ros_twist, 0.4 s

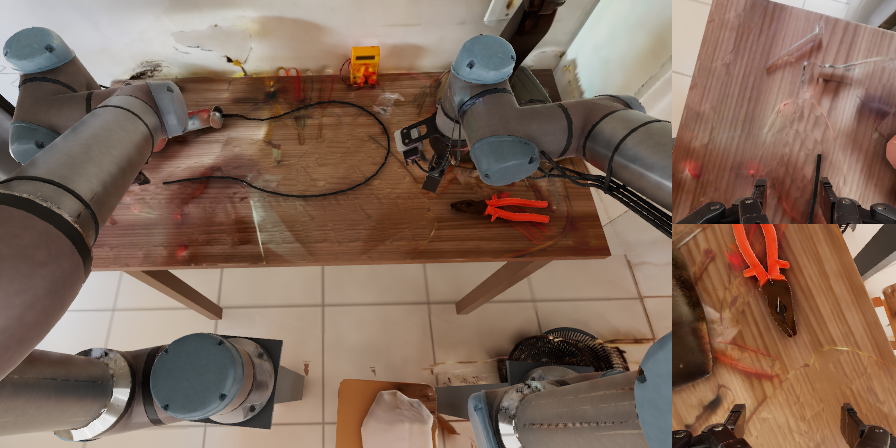R 430 -63 124, 4 1 -100, -95 32 -4, 78. L 384 549 130, -1 0 -100, 94 34 -1, 45. Camera -7 92 814, 40 5 -91, 9 -100 -2

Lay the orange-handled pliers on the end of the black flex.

right_twist: {linear: {x: 0.001, y: -0.256, z: -0.029}, angular: {x: -0.02, y: 0.02, z: 0.41}}
right_gripper: {position: 0.078}
left_twist: {linear: {x: -0.043, y: 0.154, z: 0.023}, angular: {x: 0.00, y: 0.00, z: 0.25}}
left_gripper: {position: 0.045}
